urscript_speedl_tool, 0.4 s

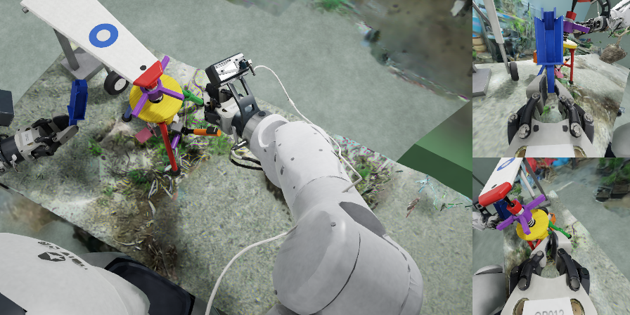R -60 753 405, -64 38 66, 76 28 58, 0. L -342 834 377, 91 -5 41, 38 -28 -88, 12. Camera 956, 0 94 34, 100 0 0

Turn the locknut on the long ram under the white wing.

speedl(in_tool([0.054, -0.045, 0.002, 0.73, 0.19, -0.76]), a=5) # right
rq_move(255) # right
speedl(in_tool([0.000, 0.000, 0.000, 0.00, 0.00, 0.00]), a=5) # left
rq_move(255) # left
